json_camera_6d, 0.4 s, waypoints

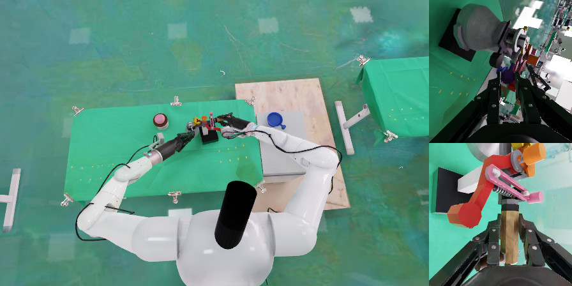R 30 -132 1309, -63 -28 73, -16 -87 -47, 26. L -122 -43 1251, 63 -45 64, 16 -73 -67, 21. Camera 1415, 0 -30 -95
{"right": {"position": [0.030, -0.132, 1.309], "rotation": [-0.759, 0.416, -0.501, -0.163, -0.866, -0.473], "gripper": 0.026}, "left": {"position": [-0.122, -0.043, 1.251], "rotation": [-0.760, -0.524, 0.383, 0.164, -0.726, -0.668], "gripper": 0.021}}

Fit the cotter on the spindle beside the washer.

{"right": {"position": [0.029, -0.132, 1.308], "rotation": [-0.752, 0.414, -0.513, -0.164, -0.871, -0.463], "gripper": 0.000}, "left": {"position": [-0.124, -0.046, 1.254], "rotation": [-0.766, -0.516, 0.384, 0.161, -0.732, -0.662], "gripper": 0.000}}
